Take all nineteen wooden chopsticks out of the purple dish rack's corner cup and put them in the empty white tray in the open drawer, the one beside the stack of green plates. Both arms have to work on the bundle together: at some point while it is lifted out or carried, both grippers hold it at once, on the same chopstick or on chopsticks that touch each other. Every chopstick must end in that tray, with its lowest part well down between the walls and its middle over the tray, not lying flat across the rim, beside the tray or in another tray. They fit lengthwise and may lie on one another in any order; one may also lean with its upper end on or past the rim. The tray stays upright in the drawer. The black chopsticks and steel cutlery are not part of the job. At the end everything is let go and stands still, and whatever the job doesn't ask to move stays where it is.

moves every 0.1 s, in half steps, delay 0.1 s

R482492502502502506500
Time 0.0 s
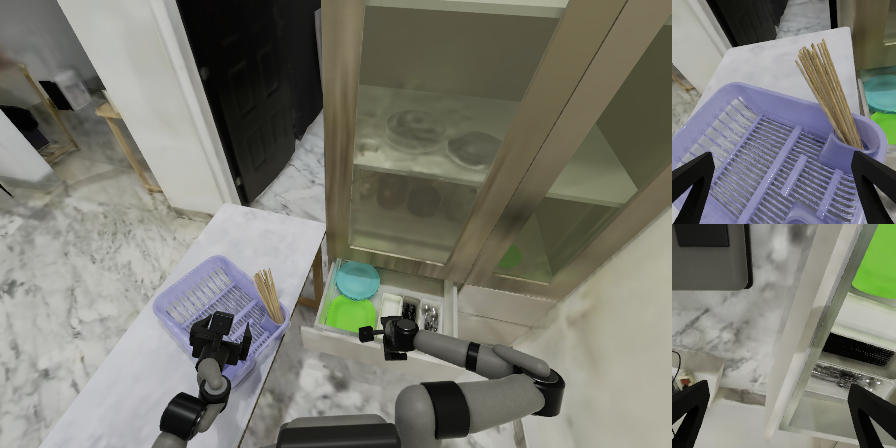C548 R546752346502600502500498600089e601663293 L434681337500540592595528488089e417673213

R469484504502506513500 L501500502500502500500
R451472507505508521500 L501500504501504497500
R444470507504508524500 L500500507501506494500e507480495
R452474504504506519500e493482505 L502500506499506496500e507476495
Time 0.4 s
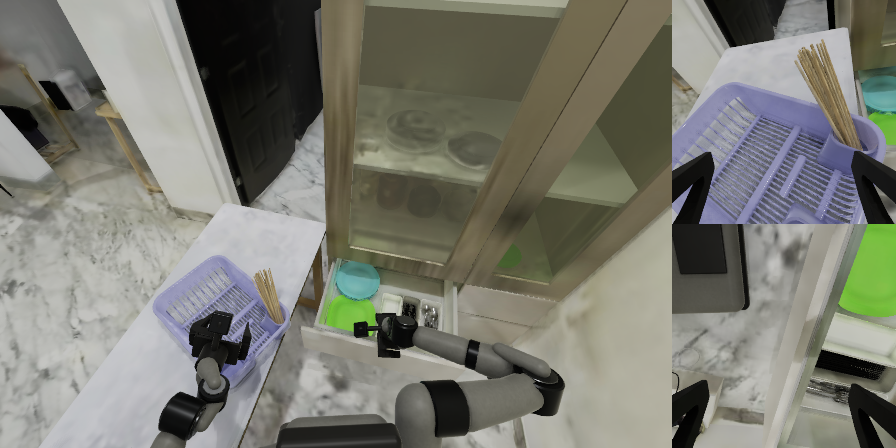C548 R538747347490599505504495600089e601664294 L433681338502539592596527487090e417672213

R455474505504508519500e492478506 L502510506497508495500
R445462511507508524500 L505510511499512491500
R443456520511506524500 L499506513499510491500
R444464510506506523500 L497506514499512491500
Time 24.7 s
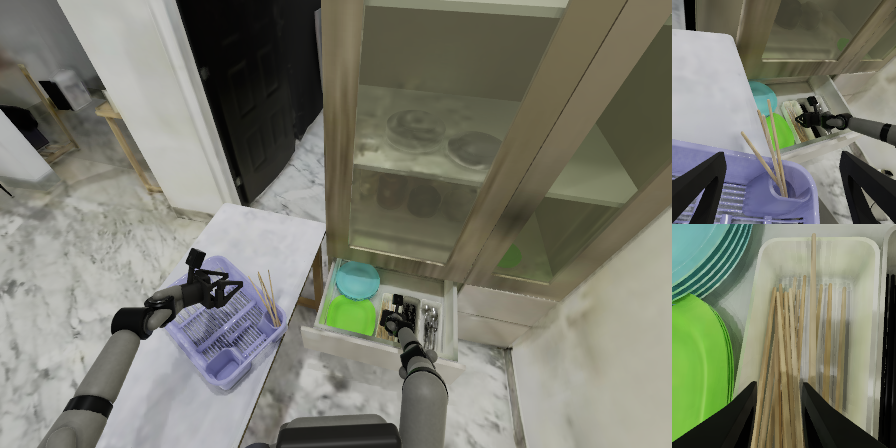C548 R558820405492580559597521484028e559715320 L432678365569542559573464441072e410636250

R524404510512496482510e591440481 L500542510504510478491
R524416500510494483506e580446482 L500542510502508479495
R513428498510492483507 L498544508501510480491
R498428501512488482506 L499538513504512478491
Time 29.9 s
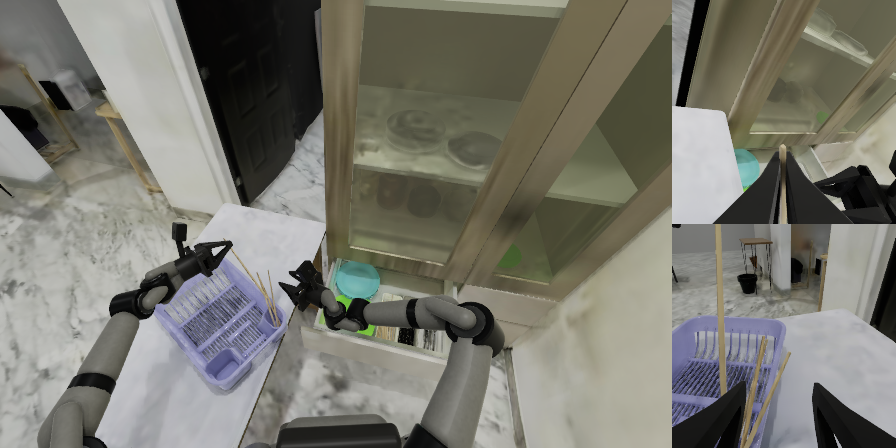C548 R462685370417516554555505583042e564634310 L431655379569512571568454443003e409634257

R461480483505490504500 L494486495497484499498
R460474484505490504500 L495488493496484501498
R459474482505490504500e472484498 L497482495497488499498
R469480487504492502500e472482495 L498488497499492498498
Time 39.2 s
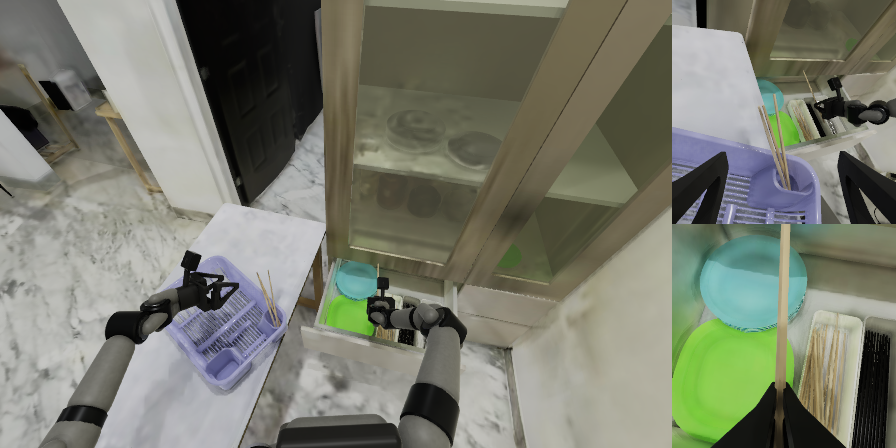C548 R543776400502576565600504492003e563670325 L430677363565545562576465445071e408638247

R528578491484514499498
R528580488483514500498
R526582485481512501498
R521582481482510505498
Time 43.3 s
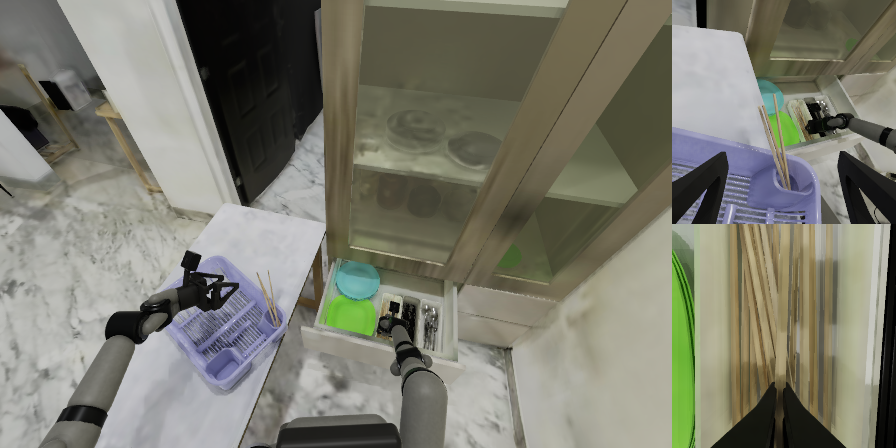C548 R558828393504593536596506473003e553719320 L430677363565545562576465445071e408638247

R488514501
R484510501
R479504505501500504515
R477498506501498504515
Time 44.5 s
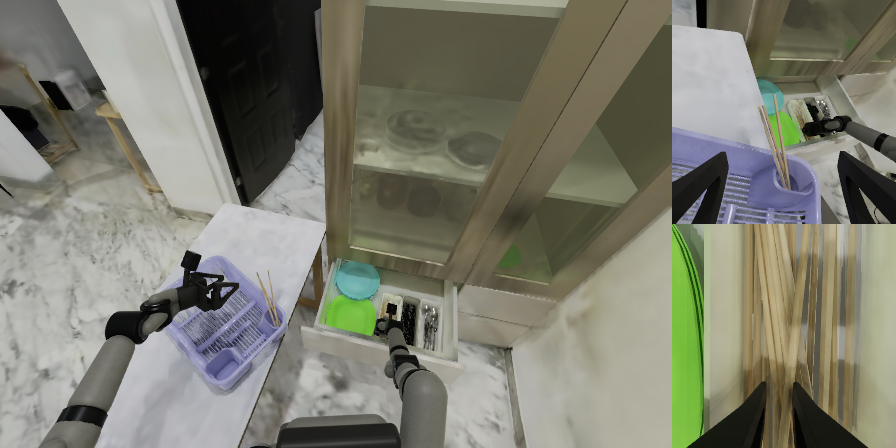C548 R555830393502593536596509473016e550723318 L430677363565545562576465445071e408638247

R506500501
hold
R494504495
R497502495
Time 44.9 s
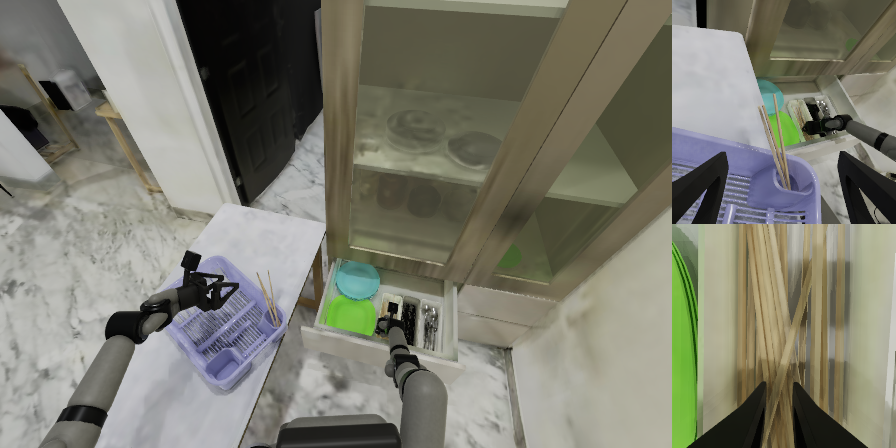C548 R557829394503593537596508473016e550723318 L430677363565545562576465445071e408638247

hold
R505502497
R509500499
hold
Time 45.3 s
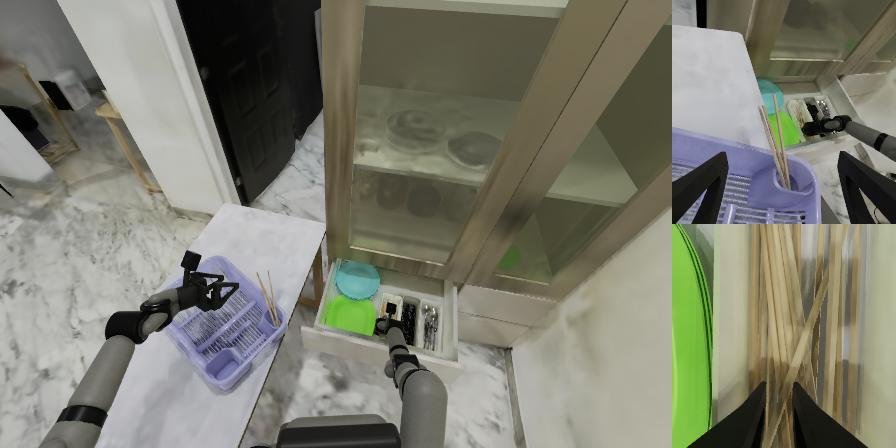C548 R555830393502593536596509474016e550723318 L430677363565545562576465445071e408638247

hold
hold
hold
R504480512506500498500
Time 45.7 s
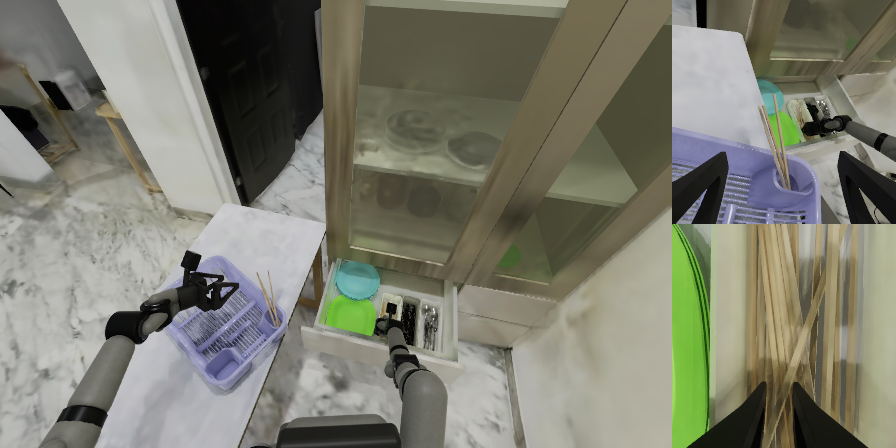C548 R555830393502593536596508473016e551722318 L430677363565545562576465445071e408638247

R507460524511500498500
R522422536520496491511
R537396547530492487511
R524388535533484487515e591418498
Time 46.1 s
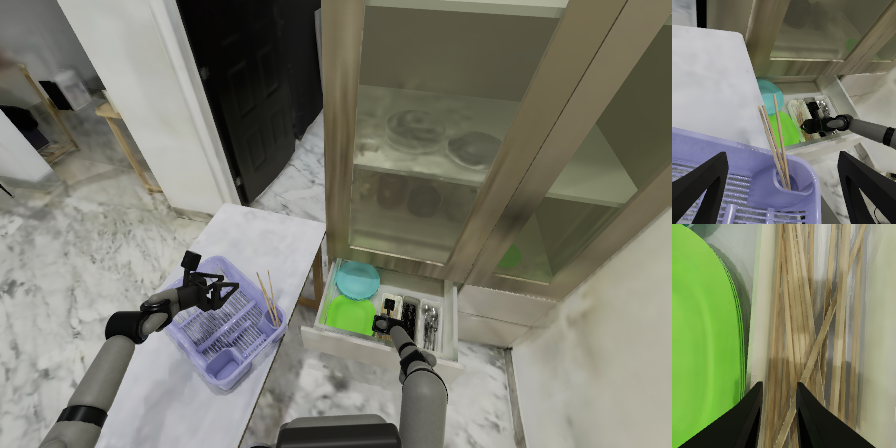C548 R553821398502589545597509478023e559717318 L430677363565545562576465445071e408638247

R517394525530480487510
R512378531531478486513e542382522
R494360541535476491509
R473362531531474496511
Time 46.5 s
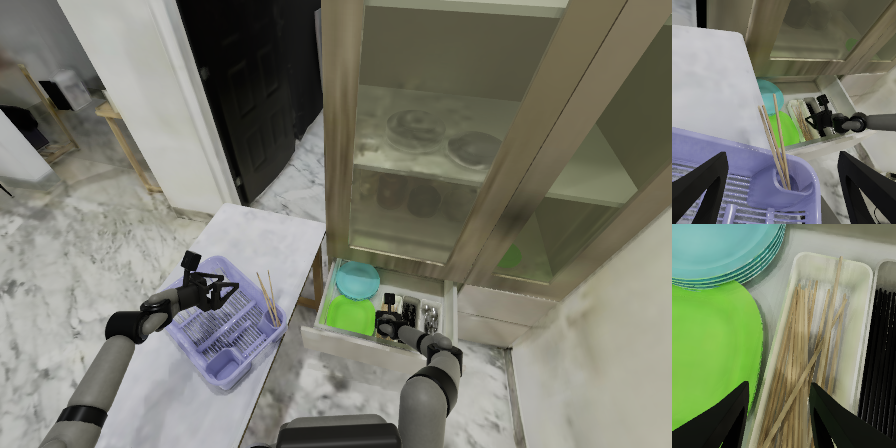C548 R553802399500579562600504495040e572700318 L430677363565545562576465445071e408638247

R458376509524472500507
R447388490518472505508
R444394483513474505505
R443394481513474505507
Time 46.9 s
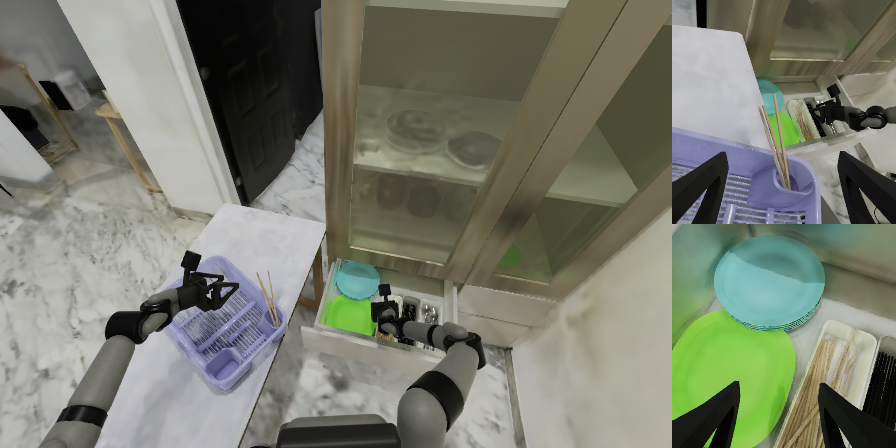C548 R543779399486569571599505514051e579682318 L430677363565545562576465445071e408638247

R439394481515472507505e513420487
R436396478515472507507e507422485
R429394478513472508505
R422394478514470510507
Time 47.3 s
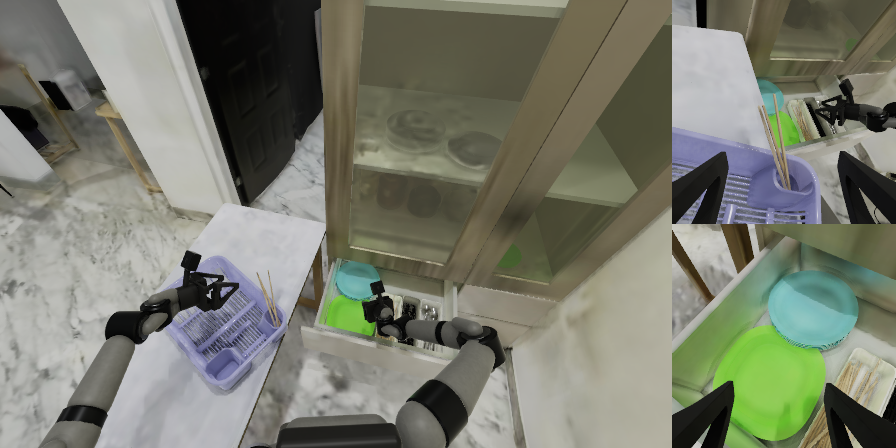C548 R531760393471563572594507533058e582668314 L430677363565545562576465445071e408638247

R423402473513470508505
R423414466512470506507
R415416464512470506505
R409420463513470508507
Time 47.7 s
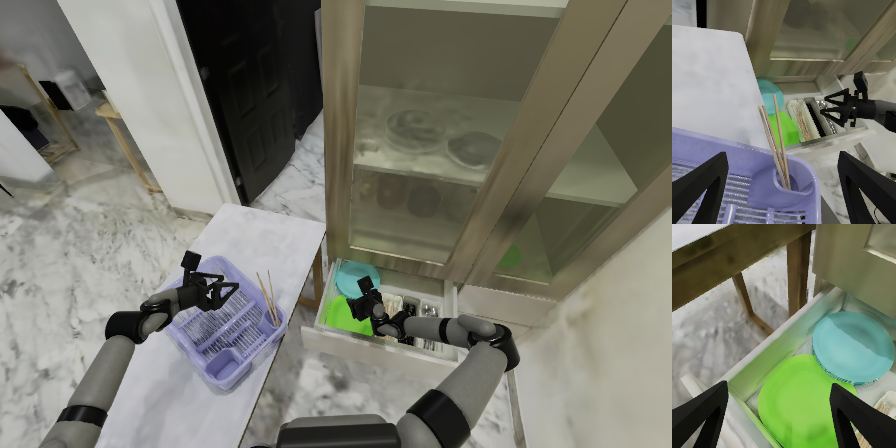C548 R516741387453554570586508551066e583658311 L430677363565545562576465445071e408638247

R408426459513470508505
R406432455512470506506e480464499
R402432456512468506500e475464503
R395430456513468508506
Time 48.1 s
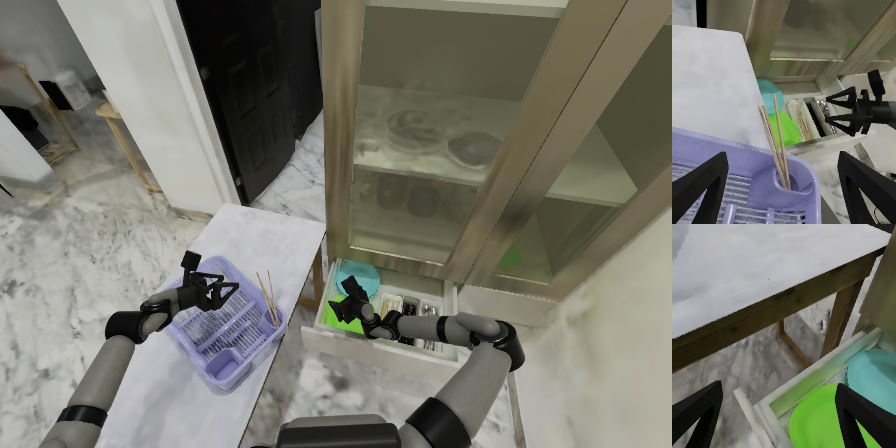C548 R500728379439547564575507566073e581651309 L430677363565545562576465445071e408638247

R392428453513468508500
R395428453513468508506
R395428453513466508500
R398434451510468508506
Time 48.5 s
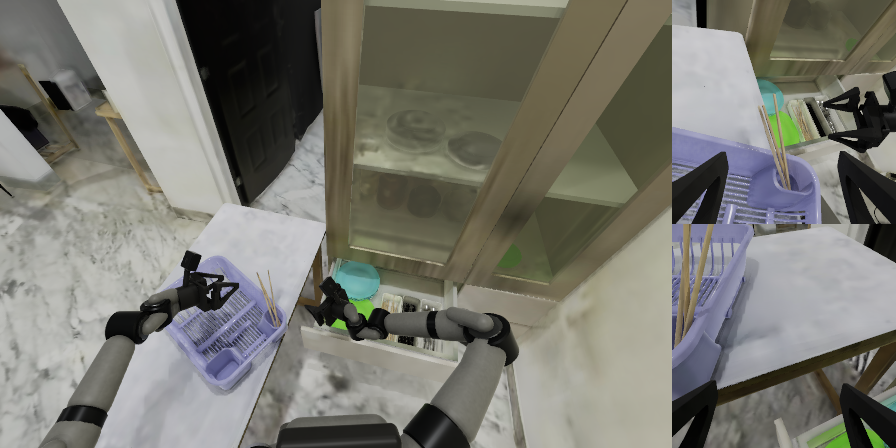C548 R481714370425539554560505580079e577647311 L430677363565545562576465445071e408638247

R400436450512470506500
R420448458509474506500
R437462465507478503500
R466482479503488501500
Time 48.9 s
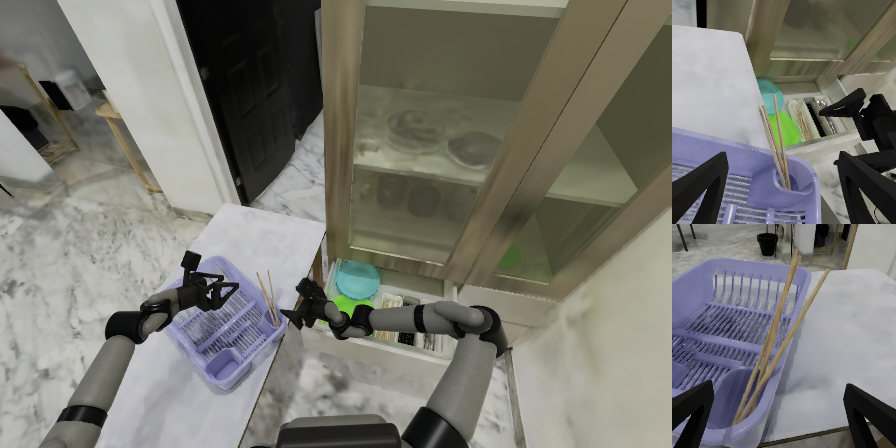C548 R464703363415532542545502589083e572644313 L430677363565545562576465445071e408638247

R483490490503494501500
R492496491
R493498493
R493498493
R493496493
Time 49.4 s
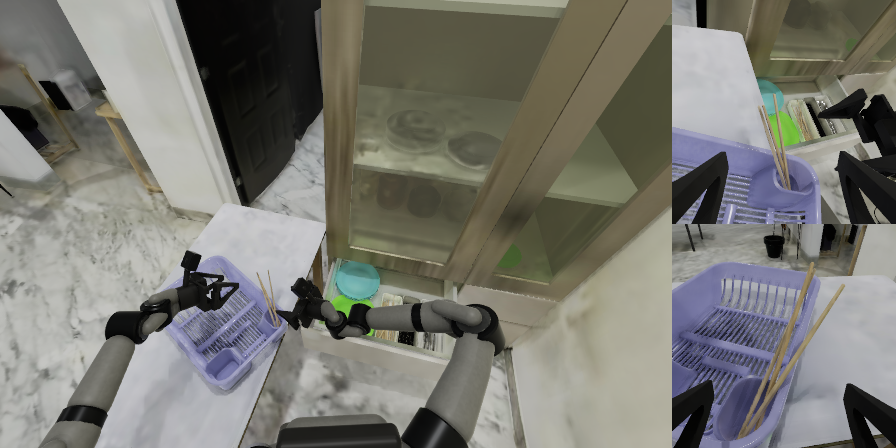C548 R462702362414531541543501590083e571644314 L430677363565545562576465445071e408638247

R494498495
R495498496
R498498497
hold
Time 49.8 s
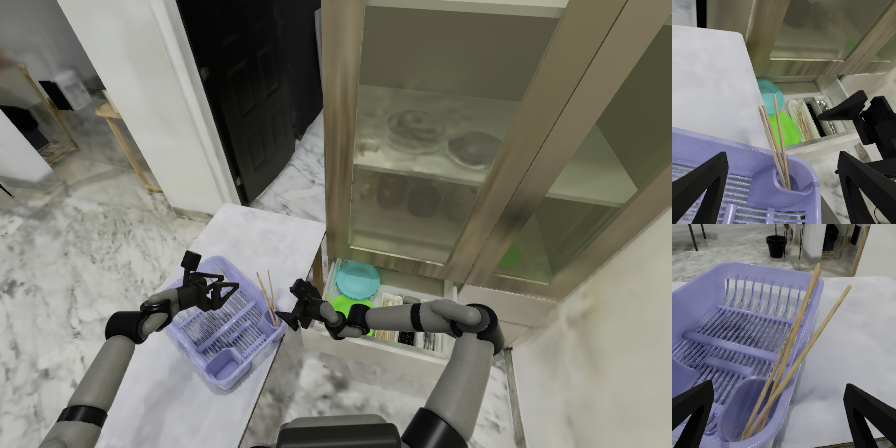C548 R461702361414531540542501591083e571644314 L430677363565545562576465445071e408638247

hold
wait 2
R493502505496502505500
R488506508491504508500
R479516515482508517494
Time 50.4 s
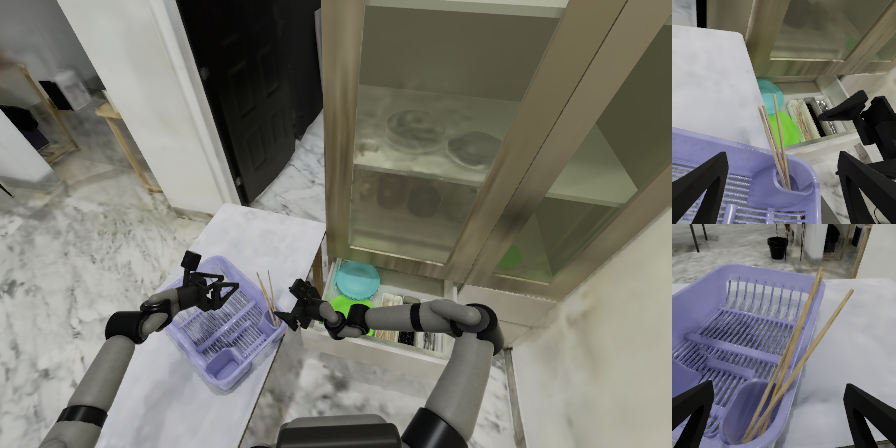C548 R460701361413530539542502591083e570645315 L430677363565545562576465445071e408638247

R475526520479512522494
R471530522475512524490
R470530520475512524494e477552533
R464532525477512523485e467550533
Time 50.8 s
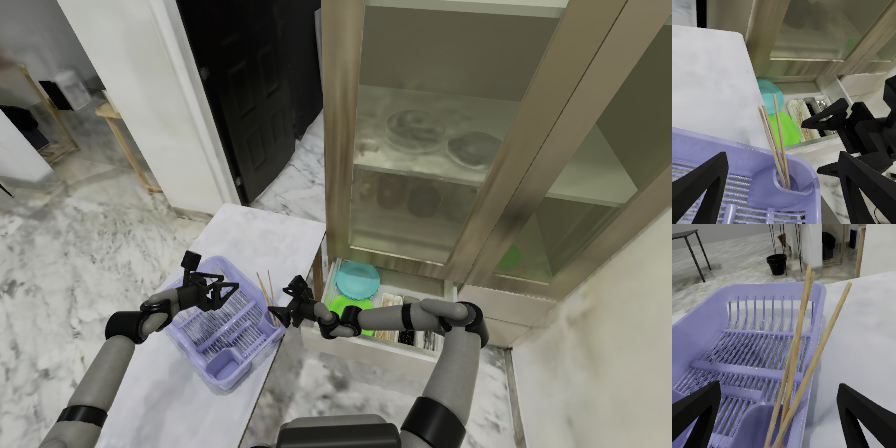C548 R455704365412522541546520587073e567653321 L430677363565545562576465445071e408638247

R455536523479510519488
R455538519485506510482
R459528518493502505488
R476514511497502502476
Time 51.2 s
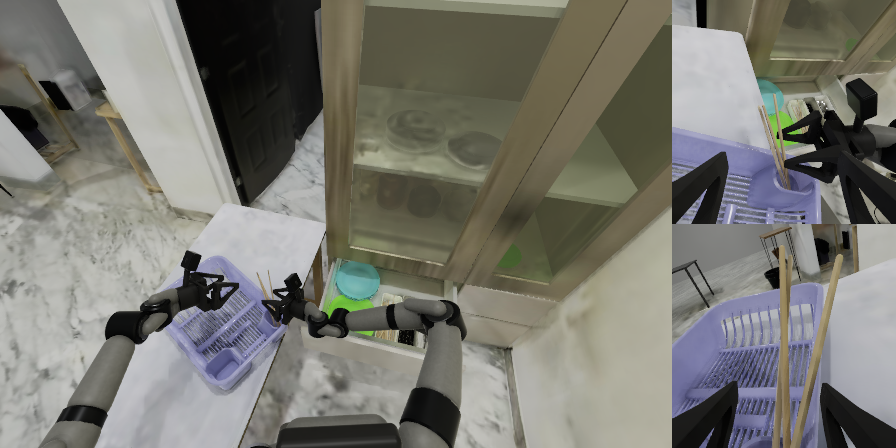C548 R447710370412517544547534582049e561662326 L430677363565545562576465445071e408638247

R492510503498502501483
R499506498497502499480e488488501
R501506497497502499490e487482499
R499504498499500498487
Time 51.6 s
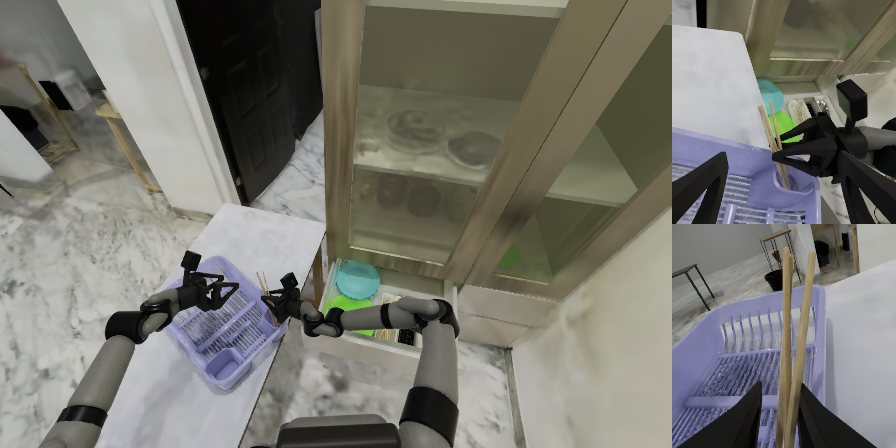C548 R444710370412517544547535581019e558663327 L430677363565545562576465445071e408638247

R498500501500502500493
R501502502498502501489
R500502500497502499494
R503504501e489484498
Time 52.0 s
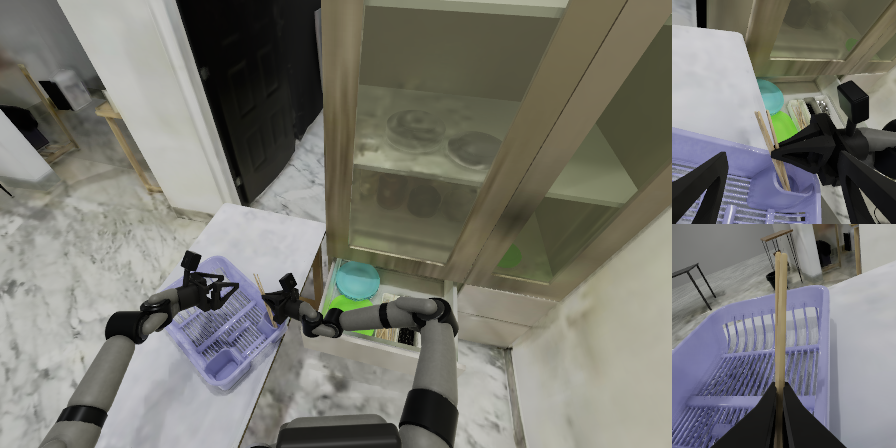C548 R444710369412516544547535581003e557661327 L430677363565545562576465445071e408638247

R504504502e489486498
R502486496507500503500
R505470494512500506498
R509456489518500509498
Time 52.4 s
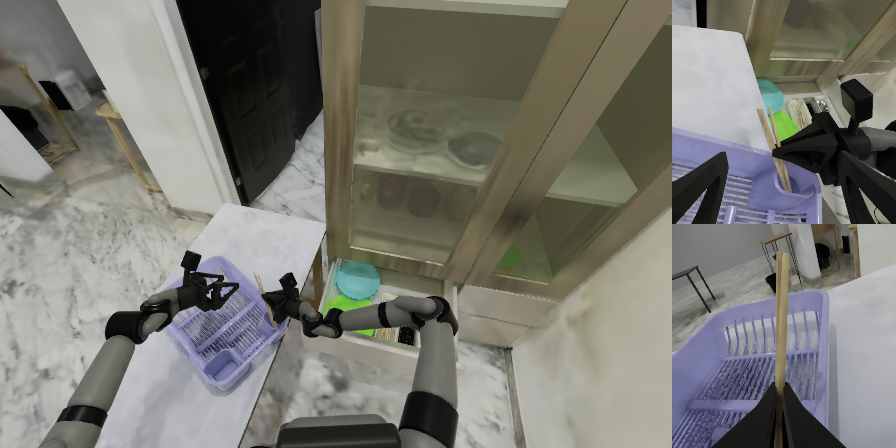C548 R443707369411514544546534582003e556658327 L430677363565545562576465445071e408638247

R513450487521502510498
R517456493517504508498e498468489
R513458494515504507498e495466489
R509476499508502504498
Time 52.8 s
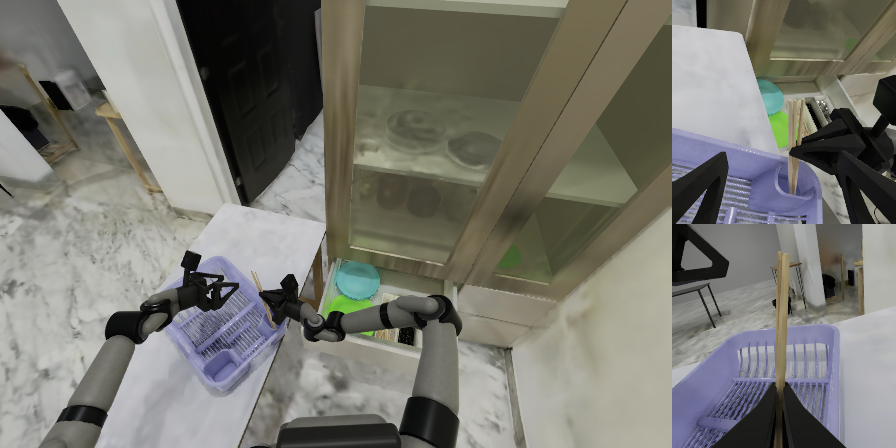C548 R445697366410502544543526586003e556655325 L430677363565545562576465445071e408638247

R504494499
R504506502
R504506502
R504506502
R504506502
R504506502
R504504502
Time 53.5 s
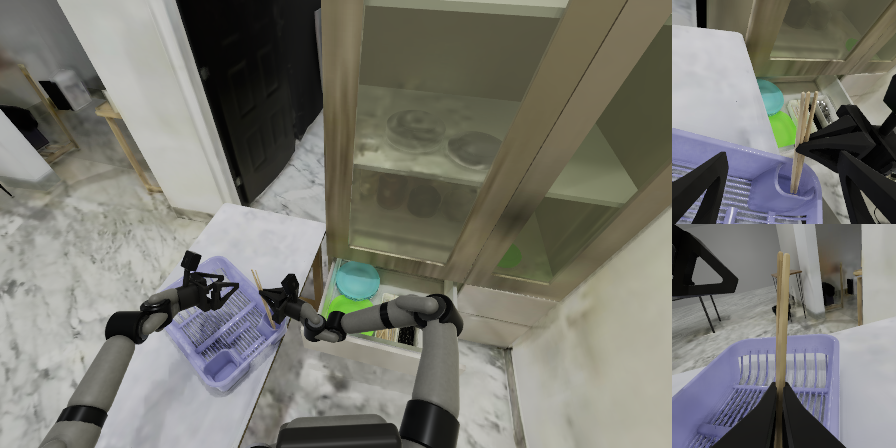C548 R445695365410499544543524587003e556652324 L430677363565545562576465445071e408638247

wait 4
R499482506
R495462511
R489432515
R484412516
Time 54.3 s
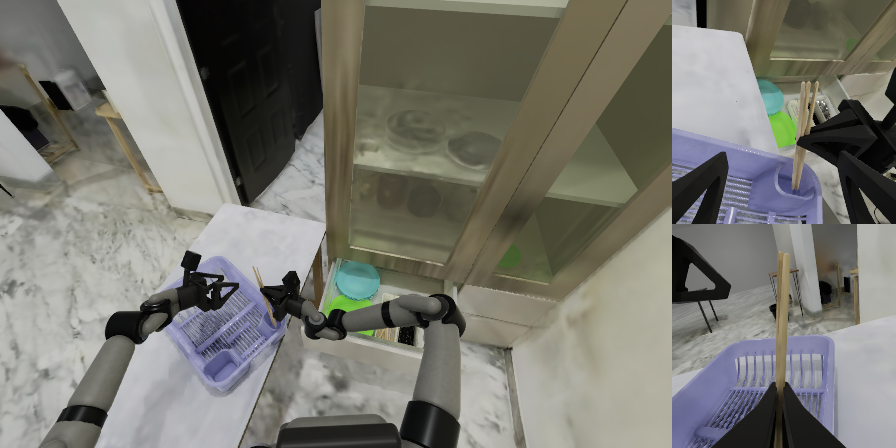C548 R445692367411500546544525586003e557650323 L430677363565545562576465445071e408638247

R487422513e497450478
R494442512e495456479
R495468503
R496486501
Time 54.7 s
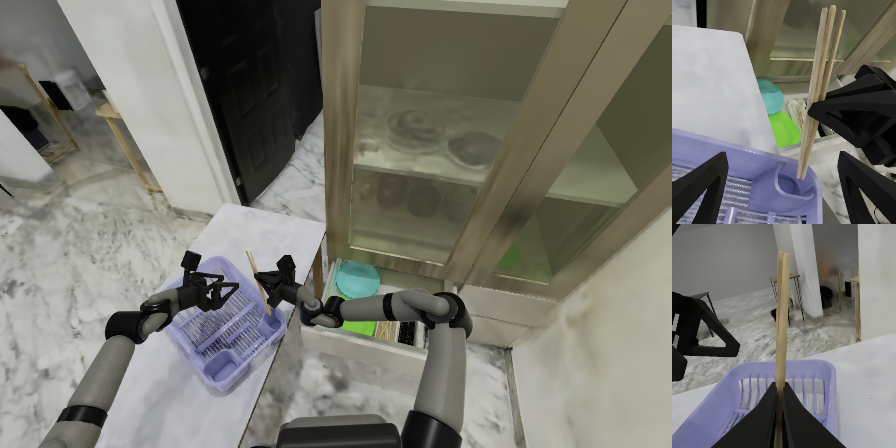C548 R444679370411499546544525586003e557643320 L430677363565545562576465445071e408638247

R496494498
R495496496
R496494498
R496494498
R496494498
R497498499
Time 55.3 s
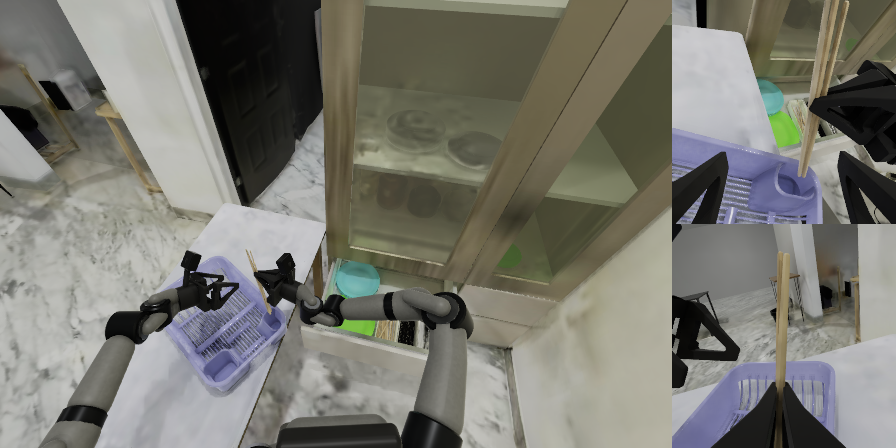C548 R443678370411500545544524586003e557642320 L430677363565545562576465445071e408638247

hold
hold
R521498502
R542496505
R568500514499504498498
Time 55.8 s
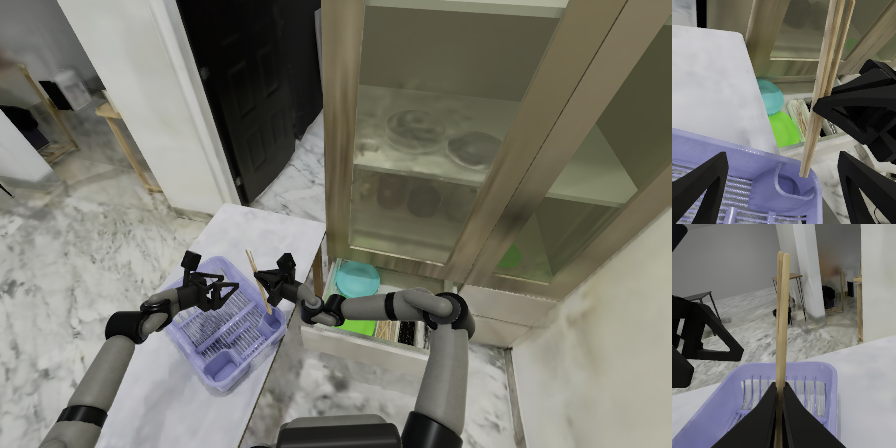C548 R445677369410499544543525587003e559642319 L430677363565545562576465445071e408638247

R577508517498506497498
R576512516498506497498
R571518519495508496498
R568528521492512496498
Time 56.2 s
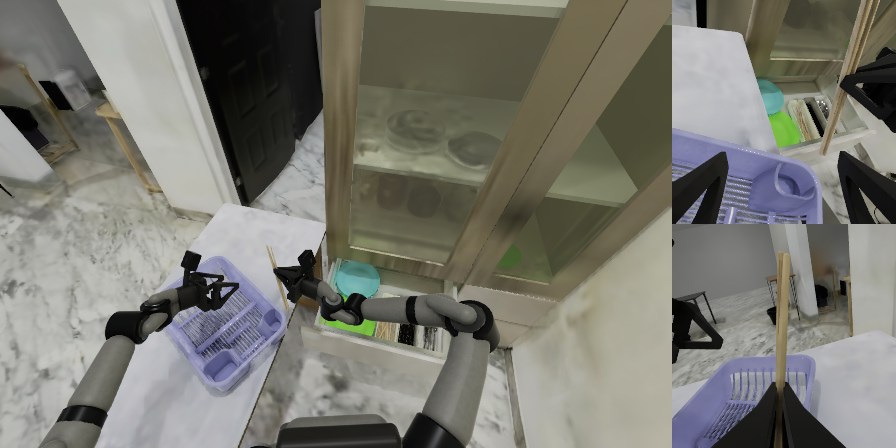C548 R459678373412501547546525585003e568640313 L430677363565545562576465445071e408638247

R566532522491512494498
R564536522488514494498
R563540525488516494498
R559540522488514494498
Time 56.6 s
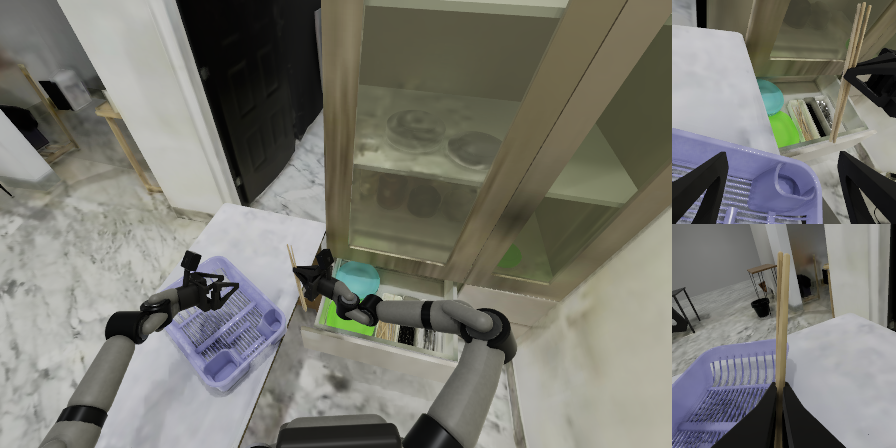C548 R471683377416507554554529579003e573640309 L430677363565545562576465445071e408638247

R561542526488516494498
R565542528488516494498
R564544526487516492498
R565546528487518492498
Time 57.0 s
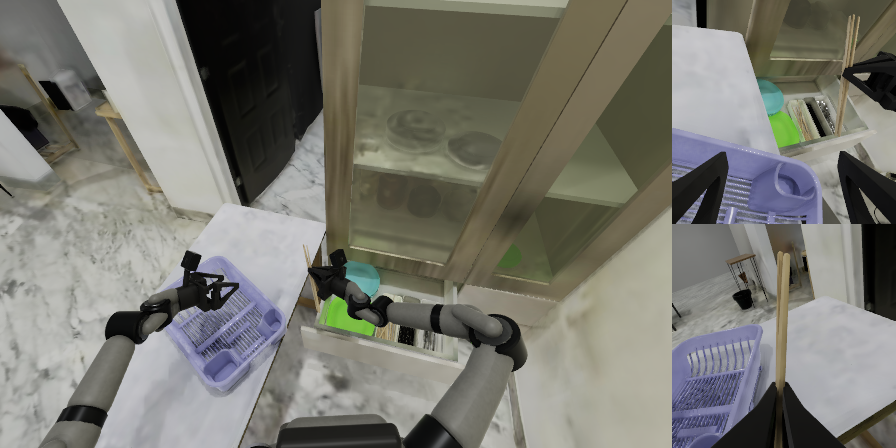C548 R482690381422515560561532572003e577640306 L430677363565545562576465445071e408638247

R564550526488518494498
R564550526488518494498
R564556526485518493498
R563554527485518493498
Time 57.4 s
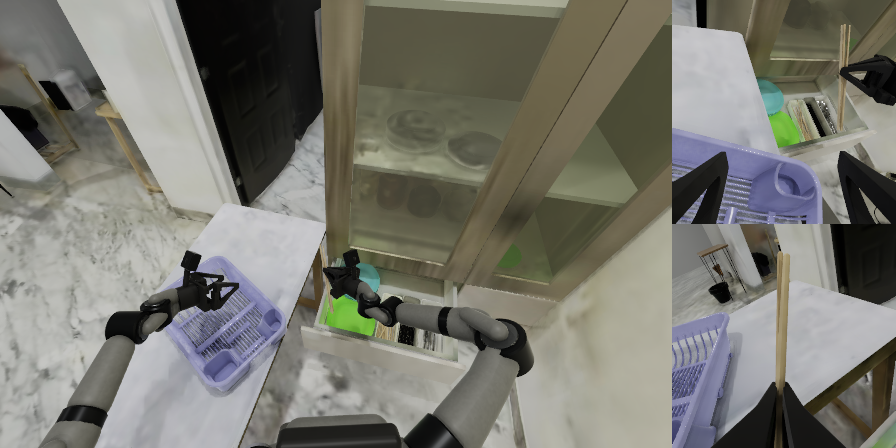C548 R493697386429523566570534563003e579641305 L430677363565545562576465445071e408638247

R560556524487516492498
R561560521487516492498
R559562522485518493498
R558560521485518493498
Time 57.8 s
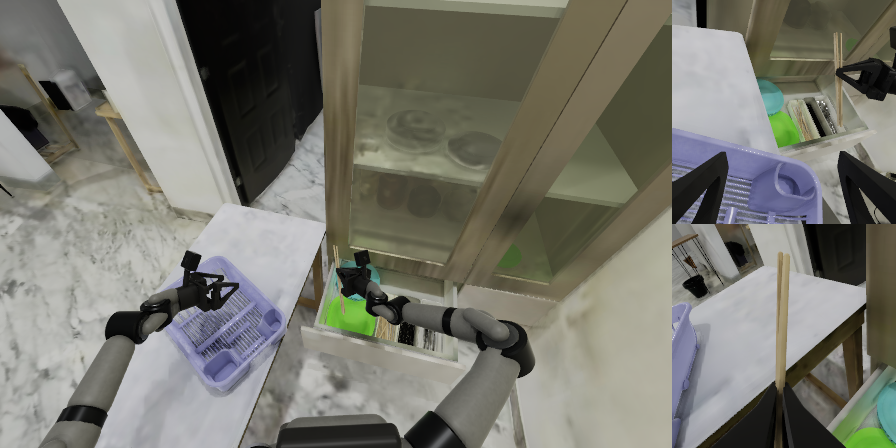C548 R503706392437531571577535553003e580642305 L430677363565545562576465445071e408638247

R555562520487516492498
R555566520487516492498
R554566519485516493498
R549568515485516493498
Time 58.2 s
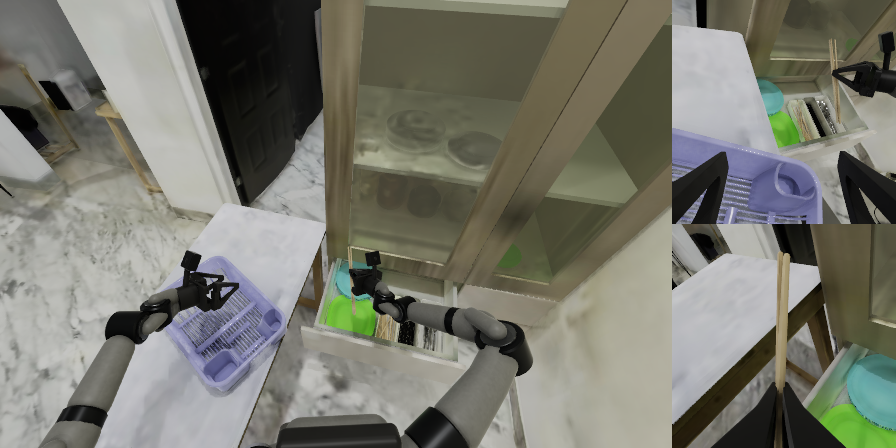C548 R514716397446539575584536541003e581645306 L430677363565545562576465445071e408638247

R546568517487516492498
R545566515487516492498
R543568514485516493498e504536517
R542570515485516493498e505538518
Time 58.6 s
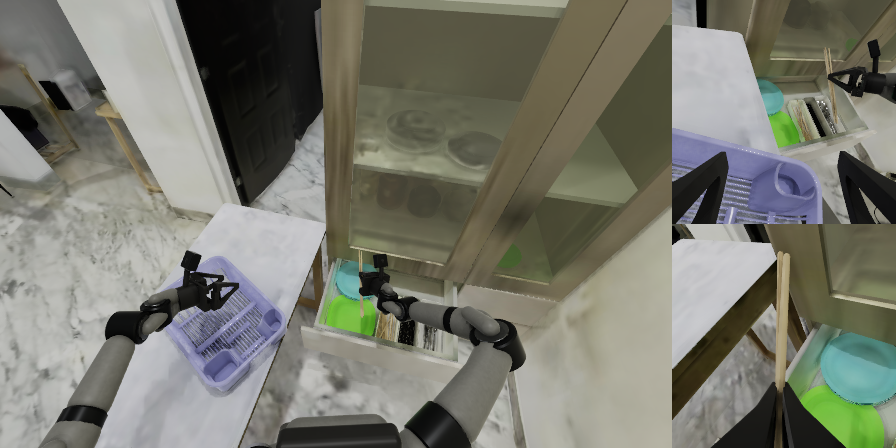C548 R523727401456548576589535529003e581650309 L430677363565545562576465445071e408638247

R543568517487514492498
R545568515487514492498
R540566516485516493498
R536564514488516494498
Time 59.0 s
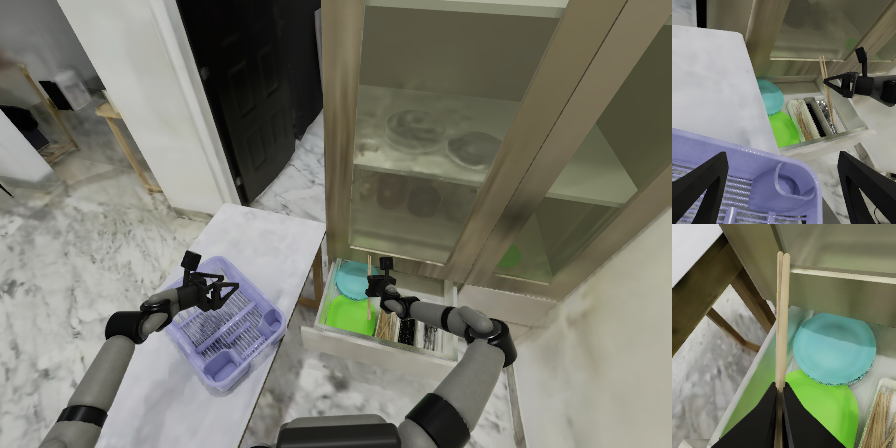C548 R532739405466556576593532517003e580656313 L430677363565545562576465445071e408638247

R536566514488514494498
R539570514485514493498
R537566516485516493498
R536564514488516494498e492548517
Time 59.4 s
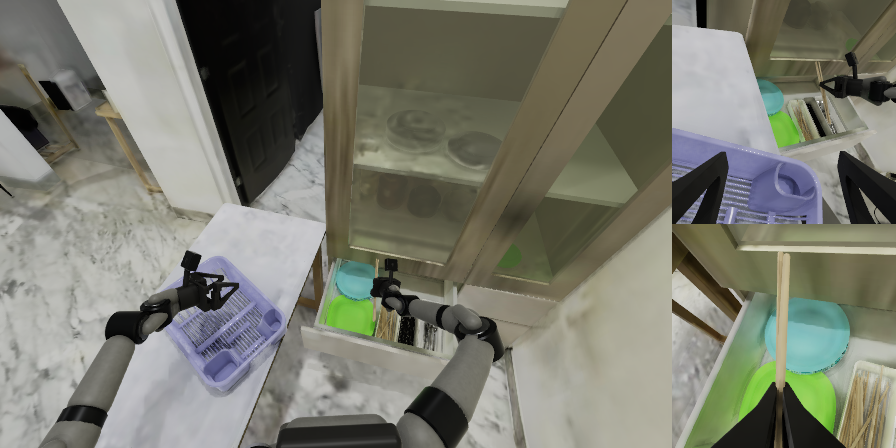C548 R540750409477563574596529505003e578662317 L430677363565545562576465445071e408638247

R535568512488514494498e492552517
R540572509487512492498
R539574504487512492498
R535572508488514494498
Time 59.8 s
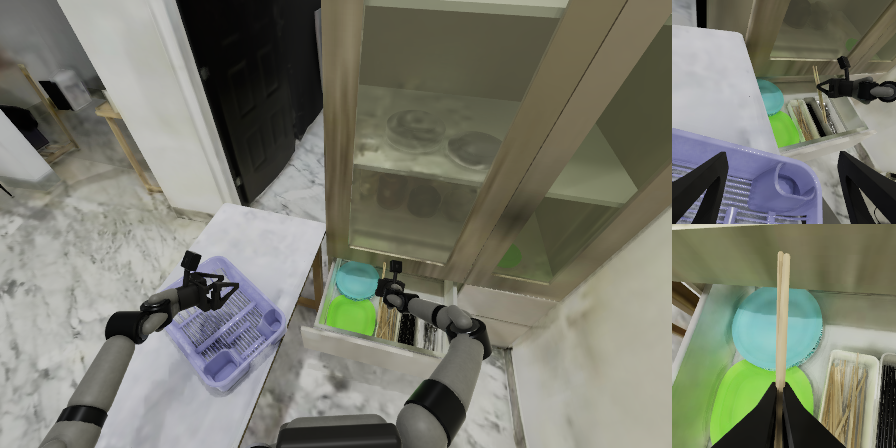C548 R548762413487569571597525494003e576670320 L430677363565545562576465445071e408638247

R529568507488512494498
R527574501489510495498
R528578498491508497498
R525576495492506496498
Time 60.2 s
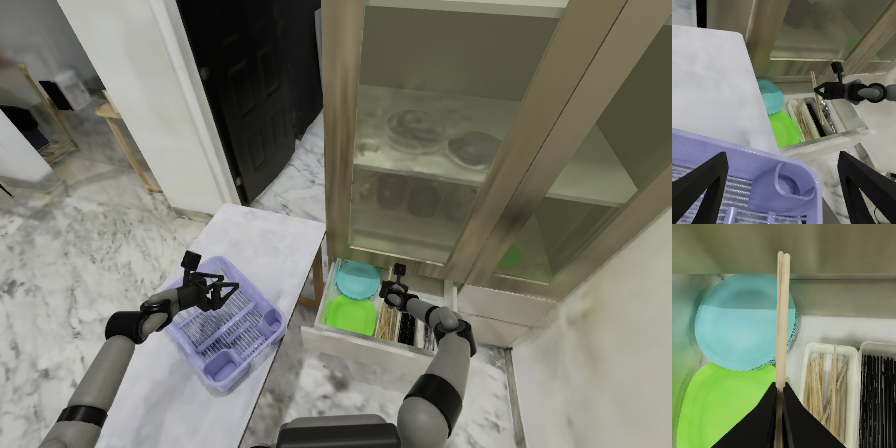C548 R556774415495574567596521484003e571679323 L430677363565545562576465445071e408638247

R516578489493504497498
R511578488
R509574484e483556500
R504552485e491538497
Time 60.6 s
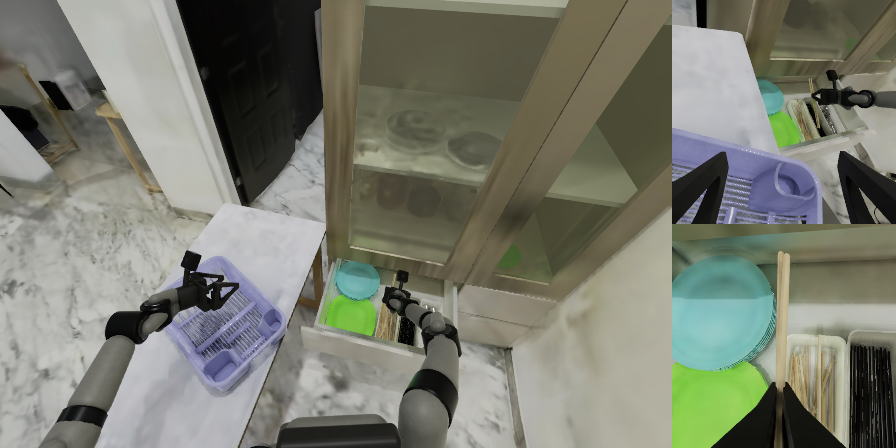C548 R560787415498575566596519481003e566688324 L430677363565545562576465445071e408638247

R504544485
R504542488
R504542488
R501536487
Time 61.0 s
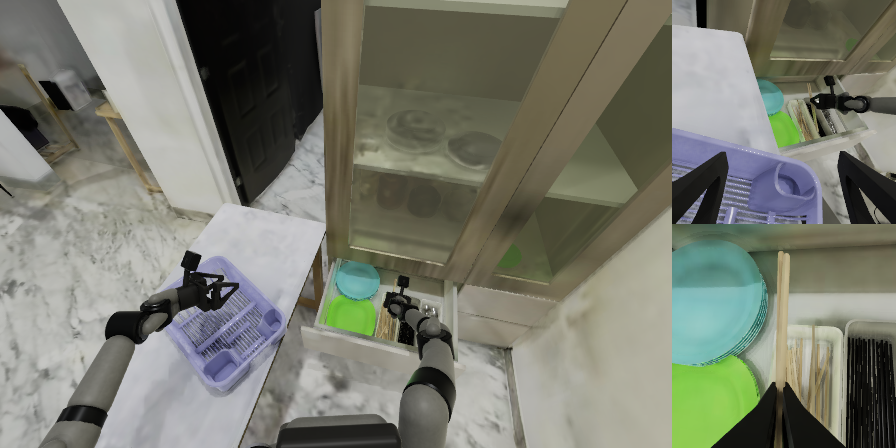C548 R562794414498576565596519481003e564694324 L430677363565545562576465445071e408638247

R499528491
R500522493
R500522493
R500522493
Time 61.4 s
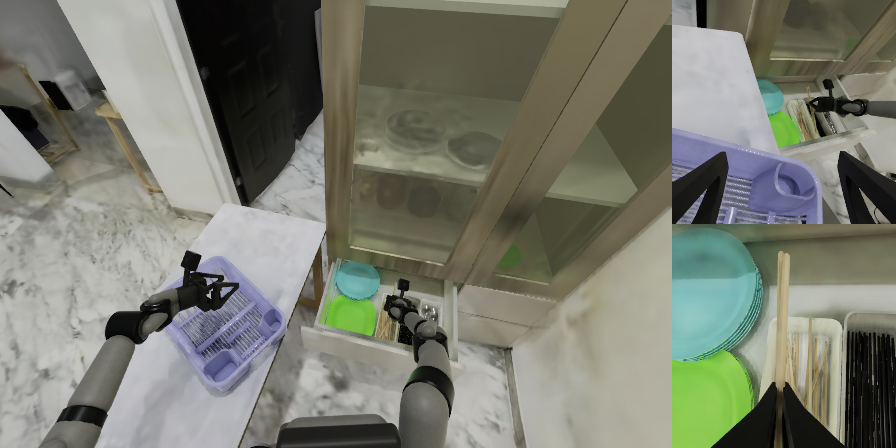C548 R563798413498576565596519481003e562697324 L430677363565545562576465445071e408638247

R500520493
R497520492
R497518492
R497514492
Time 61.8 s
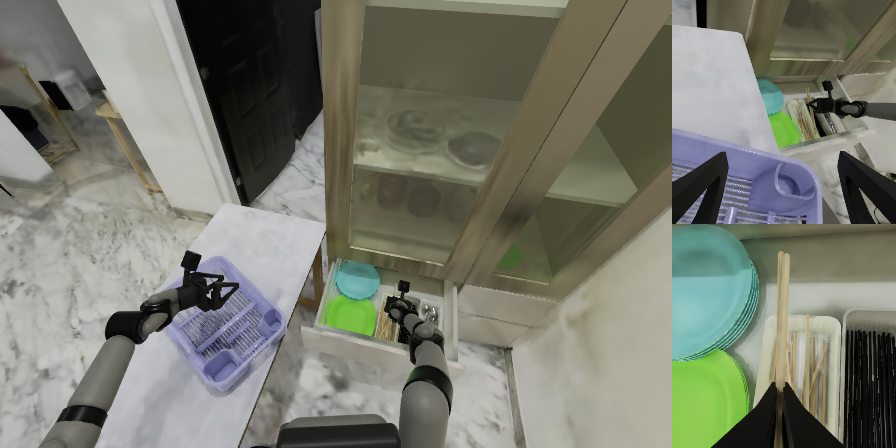C548 R564800413498576565596519481003e560699324 L430677363565545562576465445071e408638247

R497510492
R498508494
R498508494
R498506494
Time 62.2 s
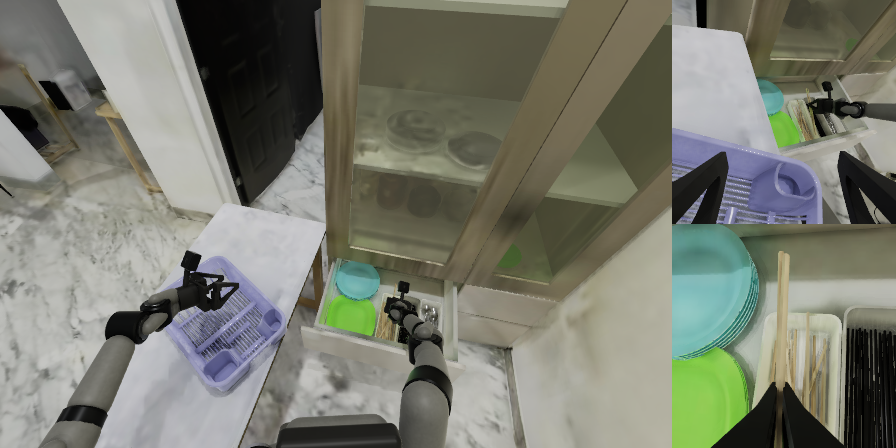C548 R563801412498576565596519481003e560699324 L430677363565545562576465445071e408638247

R498504497
hold
hold
R498520497
R497538495
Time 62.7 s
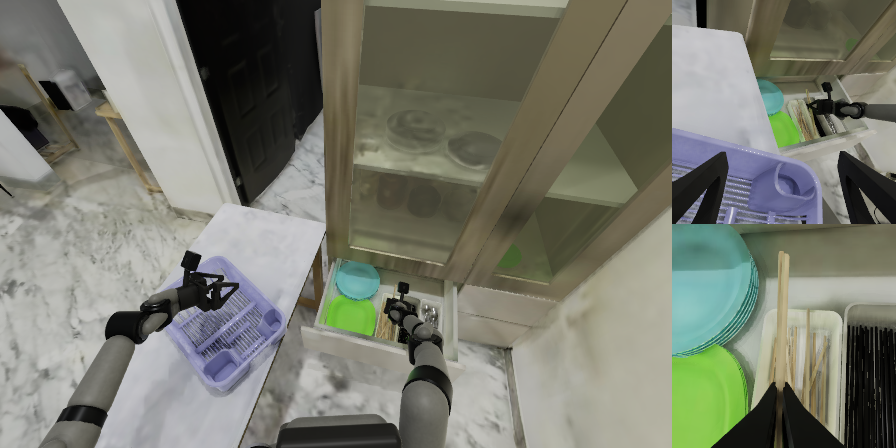C548 R564802412498576565596519481003e559700325 L430677363565545562576465445071e408638247

R492546491
R482544491
R480536492498500501498
R494528492
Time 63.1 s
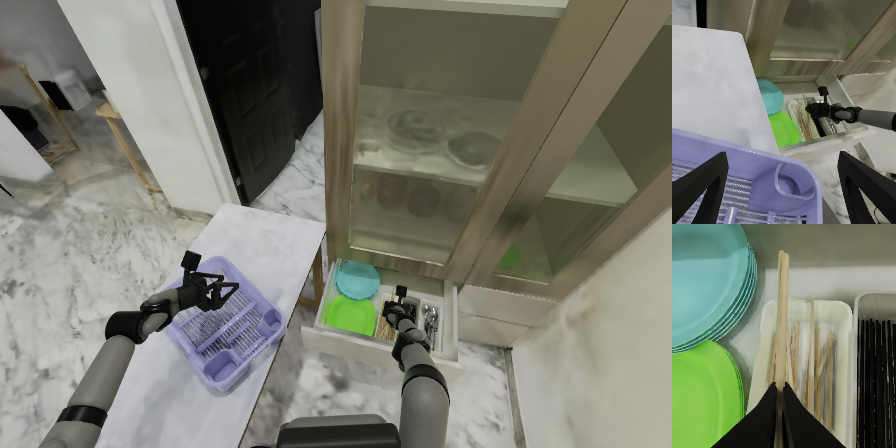C548 R560809412496575566596520482003e552706326 L430677363565545562576465445071e408638247

R518526488
R518520490
R507516493
R501516494
